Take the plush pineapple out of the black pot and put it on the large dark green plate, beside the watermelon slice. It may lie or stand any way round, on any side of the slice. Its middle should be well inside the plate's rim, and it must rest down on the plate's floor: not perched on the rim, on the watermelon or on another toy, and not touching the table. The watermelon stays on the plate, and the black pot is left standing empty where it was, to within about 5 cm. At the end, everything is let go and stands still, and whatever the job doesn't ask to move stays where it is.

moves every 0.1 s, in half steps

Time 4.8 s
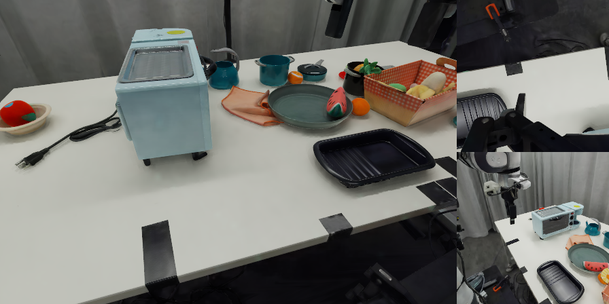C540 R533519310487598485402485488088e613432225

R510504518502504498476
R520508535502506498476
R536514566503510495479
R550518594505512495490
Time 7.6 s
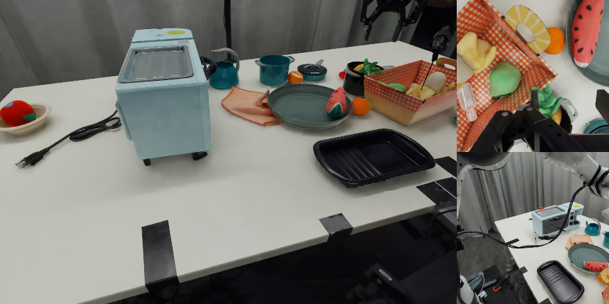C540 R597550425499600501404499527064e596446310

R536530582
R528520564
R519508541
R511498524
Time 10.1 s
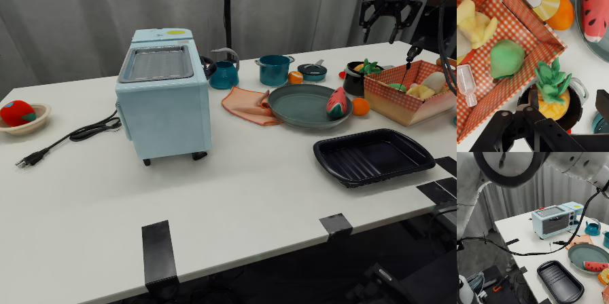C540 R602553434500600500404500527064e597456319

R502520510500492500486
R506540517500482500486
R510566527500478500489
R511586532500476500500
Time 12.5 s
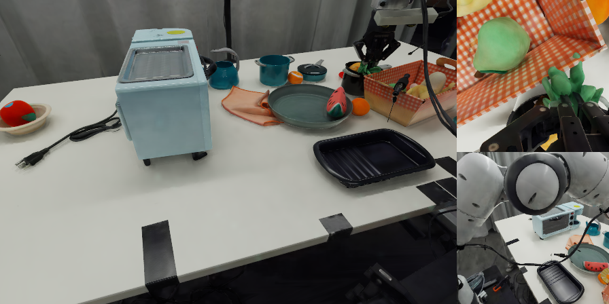C540 R604576439500600498400500504008e598468327

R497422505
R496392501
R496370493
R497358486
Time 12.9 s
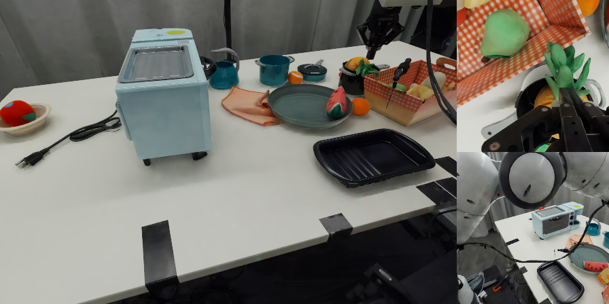C540 R604563441499600501400499504002e598465325

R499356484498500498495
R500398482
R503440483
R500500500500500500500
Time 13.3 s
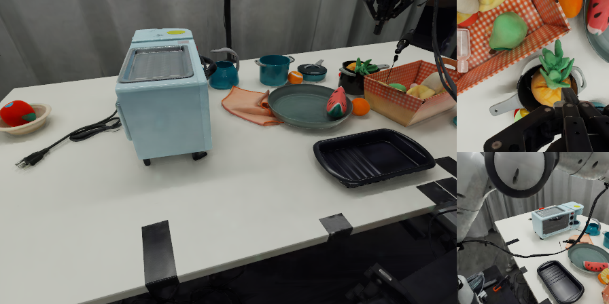C540 R603548441498600502400498504000e599460322

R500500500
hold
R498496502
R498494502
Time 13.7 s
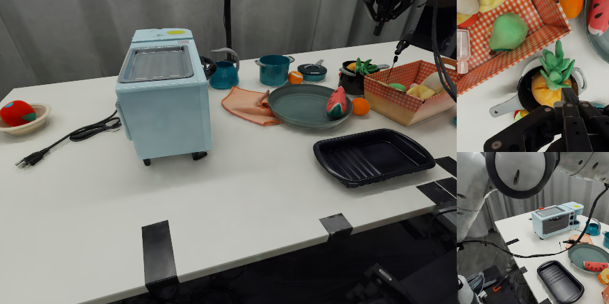C540 R603549441498600501400498504000e599460322

R498494500
R500496500
R500496500
R500504500500500500540
R498512498500502498540
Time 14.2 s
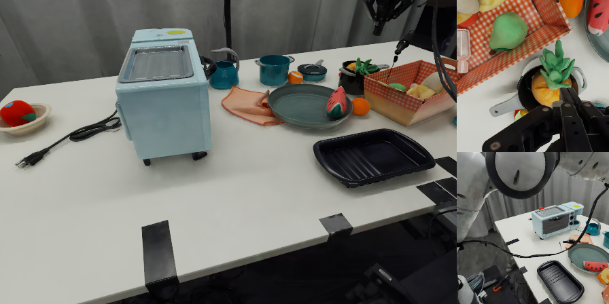C540 R603549441498600501400498504008e599460322

R497526496500502498540
R495538497500502498540
R495556495500504498532
R495570495502504498523
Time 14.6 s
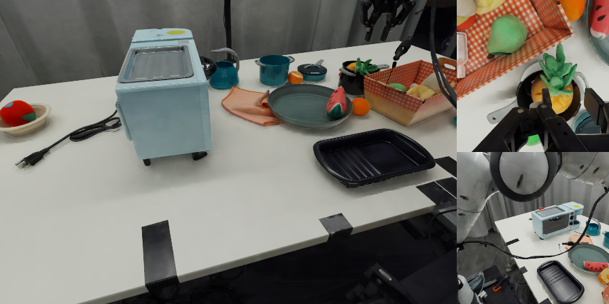C540 R603554440498600499400498504047e599462323

R495586495502504498513
R493596495504506497500
R493584495504506497500
R493572495504504497500
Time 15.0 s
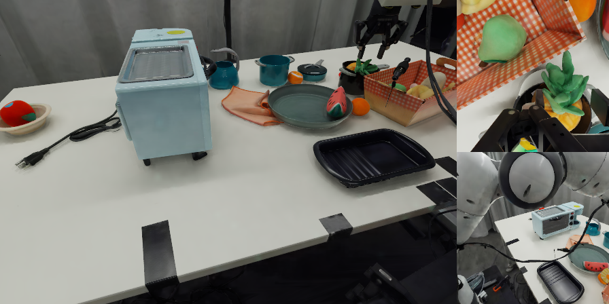C540 R603567440499600499400499504055e598466326

R493562497504504497500
R494546499504504497500
R494536499504504497500
R492522500504504497493
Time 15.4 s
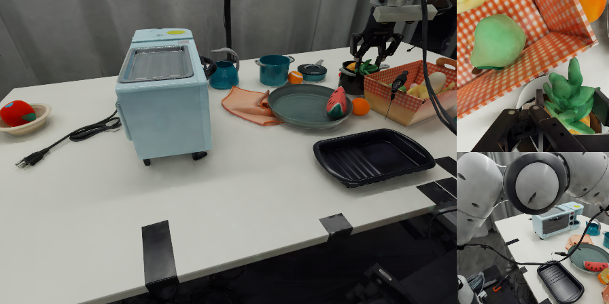C540 R603575439499600499400499504054e598469327

R492510502504504497493
R492504502504504497460
R494500501504504497460
R494500501504504497460
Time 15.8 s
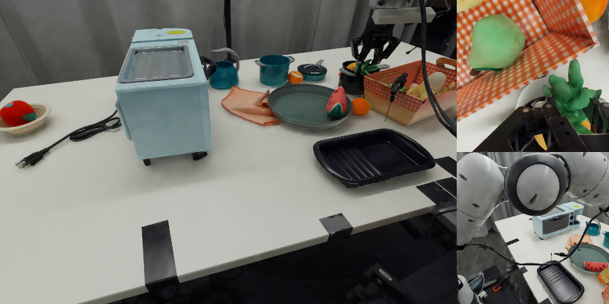C540 R603576439499600498400499504029e598469327

R494500501504504497466
R494500501504504497476
R494500501504504497486
R496498501504504497490
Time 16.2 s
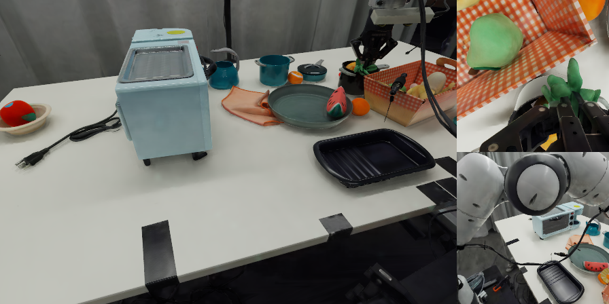C540 R602576440499600499400499506009e598469327

R498498498504502497491
R501484496502500498492
R503470493502500498492
R505442493
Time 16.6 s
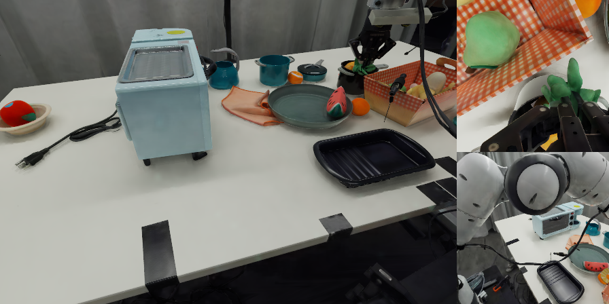C540 R601575441499600501400499506008e598468327

R504418491
R506390489
R506372480
R508362478493500497493
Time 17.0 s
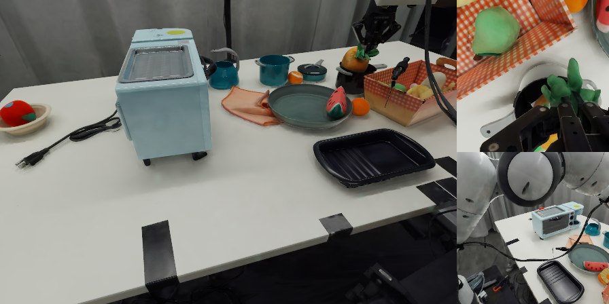C540 R601562442499600503400498506008e598464324

R510360478493500497493
R510398479493500495493
R512440481493500495493
R515476483493500495492
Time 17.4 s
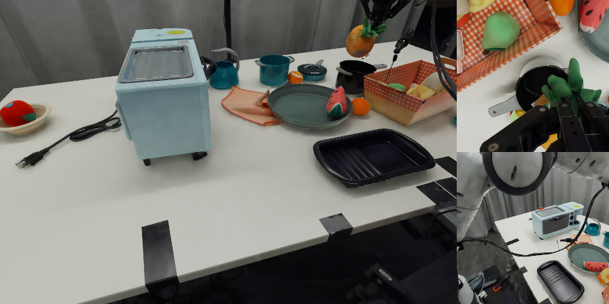C540 R600548441498600503400498506008e598459321

R515494485493500495492
R516496486495500495492
R516496486495500495492
R516496486495500495492
R516496486495500495492
R516496486495500495492
R516496486495500495492
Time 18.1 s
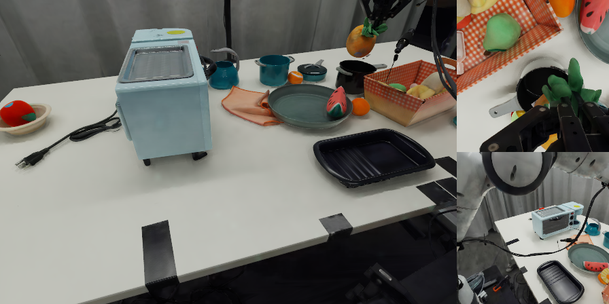C540 R600548441498600502400498506008e598459321

R514496489495500495492
R509494492
R503494495
R500492498
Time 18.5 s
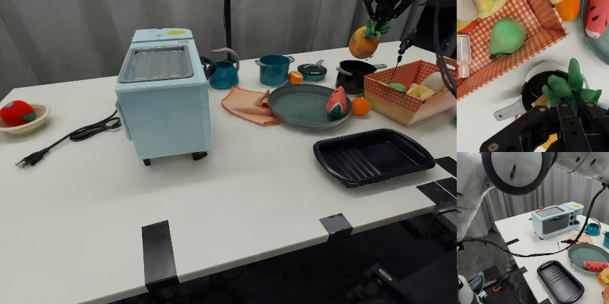C540 R602548439500600501400500506008e598459321

R500492498
R500492500
R500492500
R500492500
R500492500
R500492500
R498492500
R498494500
R498496500
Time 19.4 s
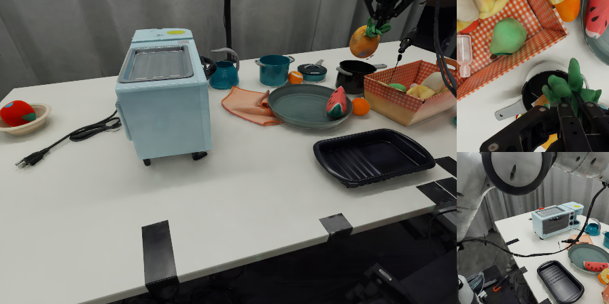C540 R602547439500600501400500506008e598459321

hold
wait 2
R481500488
R464500475
R435500454
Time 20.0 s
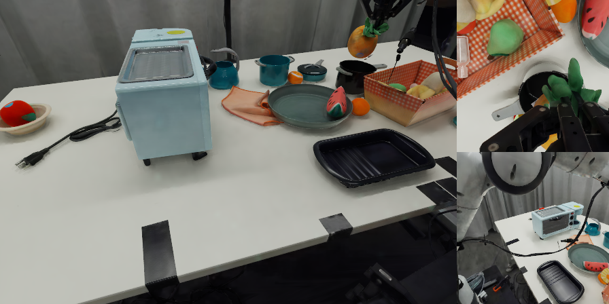C540 R599547439500600500400500506008e597458320

R415500436
R396500422
R386500414
R382502406
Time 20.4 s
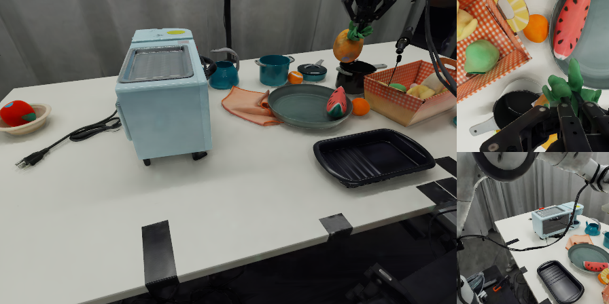C540 R584547430501600498400501506008e592452315

R381504402
R383514402505500503492
R386526404507500503492
R395552412507500503492
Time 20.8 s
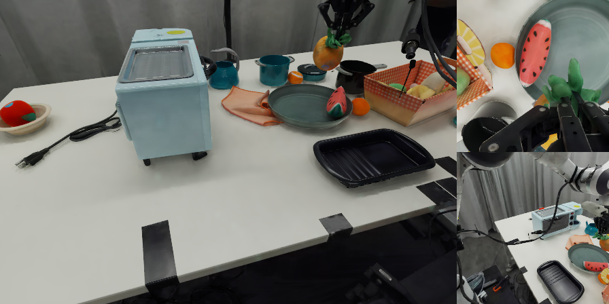C540 R565549417501600498400501506008e587445307

R405576420507500503492
R432594439
R454604457
R479596476
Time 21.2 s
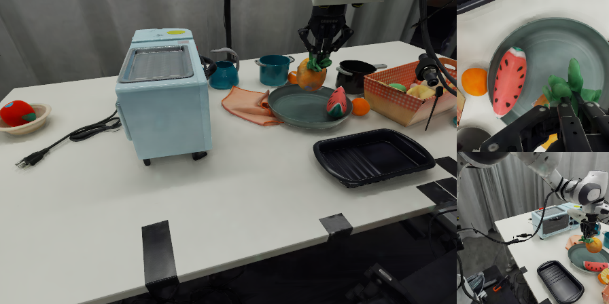C540 R554561408501600498400501506008e583444305

R490590492
R494576501
R495564507
R493548508
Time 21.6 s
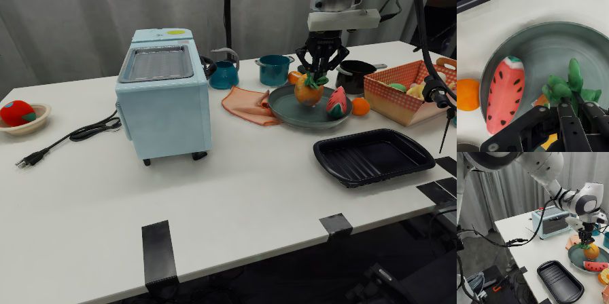C540 R554571406501600498400501506008e582447307

R491536508
R491524508
R491516508
R491512508
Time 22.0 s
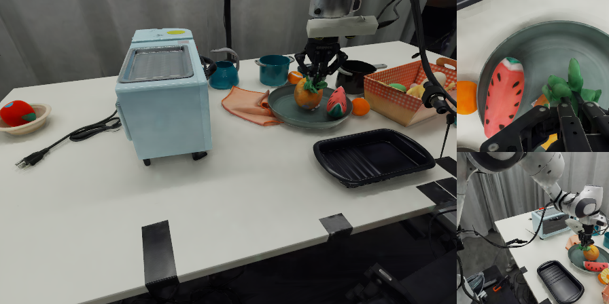C540 R554573407501600499400501506008e582448308

R491510506
R495510503
R498510500
R500506500
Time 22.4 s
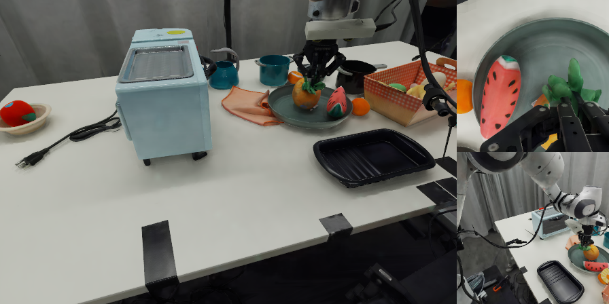C540 R553574407501600500400501506008e582448309

R500504502
R500504502
R500504502
R500504502
R500504502
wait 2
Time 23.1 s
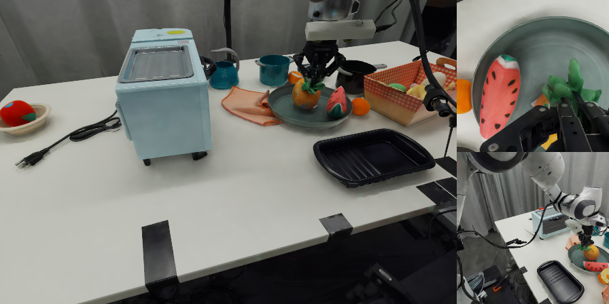C540 R553575407500600501400500506008e582448309

hold
hold
hold
hold
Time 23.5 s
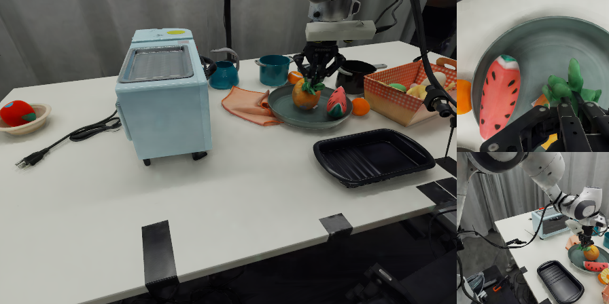C540 R553575407500600501400500506008e582448309

R500498498500498500540
R500498498500500500540
R500498498500500500540
R502496498500500500540
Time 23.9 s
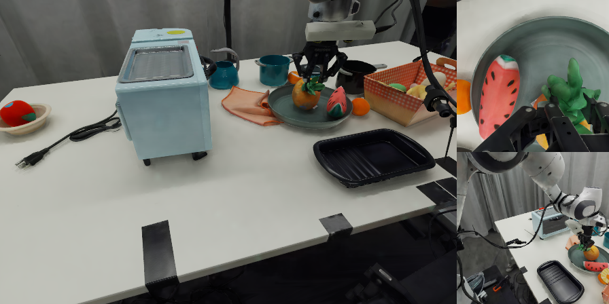C540 R553575407500600501400500506034e582448309

R502484498500500498540
R502472498500500498531
R502438498500500498522
R502406498500500498512
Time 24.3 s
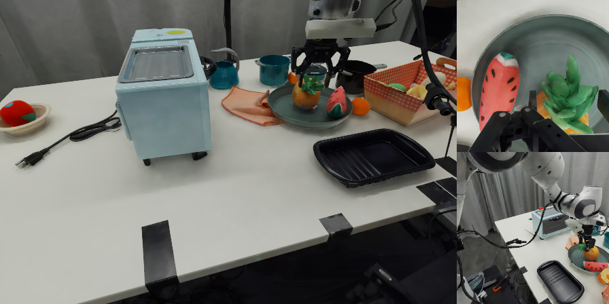C540 R553572408499600502400499506069e583447308

R503372493
R504350489
R505382485
R507424484493500497500
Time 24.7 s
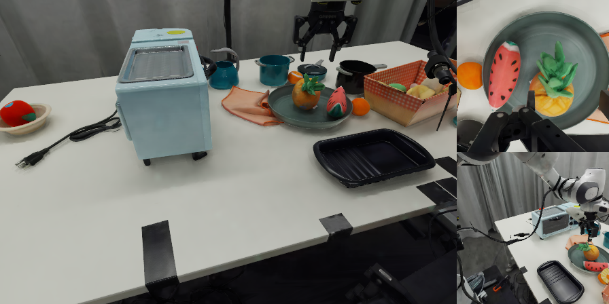C540 R552555409499600504400499506070e585442302

R507466484493500497500
R507490486493500497500
R505496487493500497500
R506496489493500497500
R506496489493500497500
R506496489493500497500
R506496489493500497500
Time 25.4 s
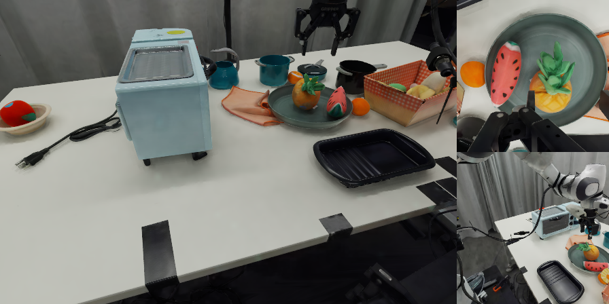C540 R553553408499600503400499506070e585441301

R506496489493500497500
R505496493
R504494497
R502492502
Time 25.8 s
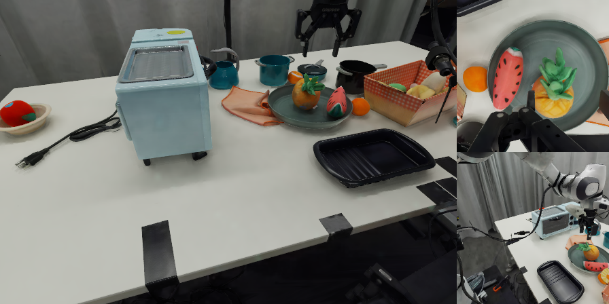C540 R553553407500600501400500506070e585441301

R502494502
R502494502
R502494502
R502494502
R502494502
R500496502
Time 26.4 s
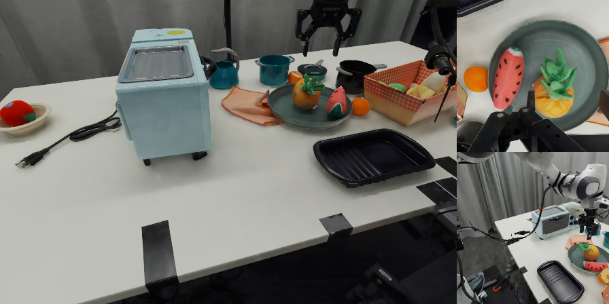C540 R553553407500600500400500506070e585441301

R500496502
hold
hold
hold
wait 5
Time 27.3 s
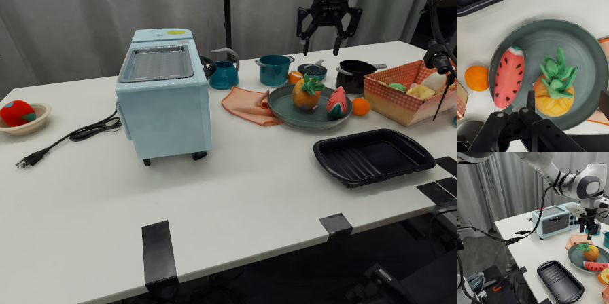C540 R553552407500600500400500506070e585441301

hold
hold
hold
hold
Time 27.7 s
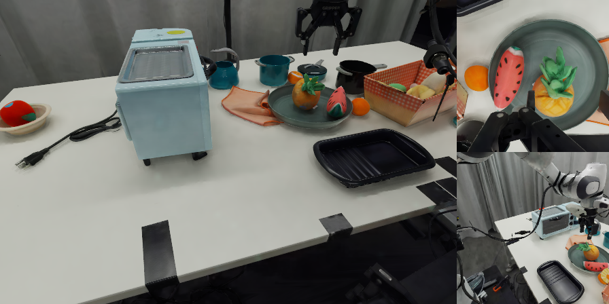C540 R553552407500600500400500506070e585441301

hold
hold
hold
hold
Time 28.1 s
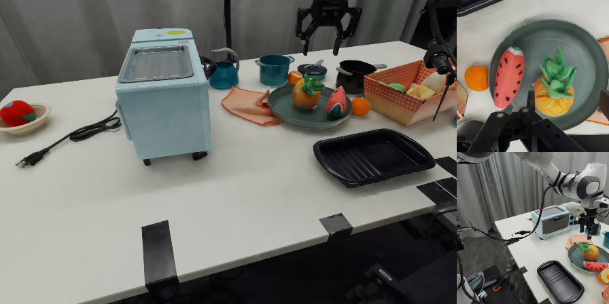C540 R553552407500600500400500506070e585441301

done
